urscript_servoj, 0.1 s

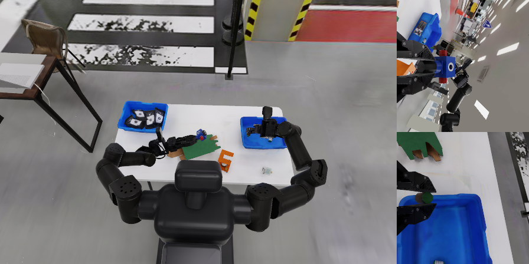R joints -48 -58 42 -83 -110 59 -30, 544 -309 159, 43 24 -87, 0 -96 -27, 22. L joints -65 43 -118 -81 108 -42 -58, 435 29 228, 17 -96 22, -90 -6 44, 25. Camera -150 -28 1323, 50 3 -86, 5 -100 -1
servoj([-0.8421, -1.0077, 0.7397, -1.4567, -1.9129, 1.0310, -0.5320]) # right
rq_move(202) # right
servoj([-1.1291, 0.7474, -2.0603, -1.4083, 1.8819, -0.7251, -1.0144]) # left
rq_move(194) # left

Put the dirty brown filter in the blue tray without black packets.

servoj([-0.9306, -0.9380, 0.7858, -1.3167, -1.8449, 1.1122, -0.5746]) # right
rq_move(255) # right
rq_move(255) # left
